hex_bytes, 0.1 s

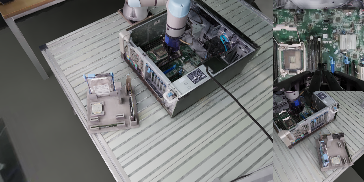R 157 820 670, 2 100 1, 55 0 -83, 1. Camera 889, 0 86 51, 100 0 0

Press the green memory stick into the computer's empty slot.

8037F7803800800800FFF
